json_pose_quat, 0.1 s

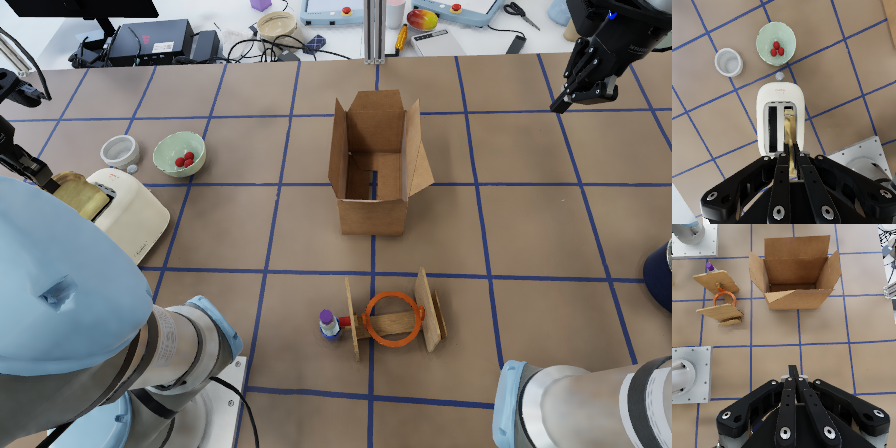R 486 -301 312, 1 26 -97, 100 -3 0, 0. L 358 572 272, 1 0 -100, -39 -92 -1, 9. Camera 1 -2 775, 49 10 -87, 6 -100 -8
{"right": {"position": [0.486, -0.301, 0.312], "rotation": [0.091, -0.710, -0.692, -0.092], "gripper": 0.000}, "left": {"position": [0.358, 0.572, 0.272], "rotation": [0.002, -0.980, 0.201, -0.004], "gripper": 0.009}}

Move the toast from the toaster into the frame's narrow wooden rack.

{"left": {"position": [0.358, 0.572, 0.290], "gripper": 0.000}}
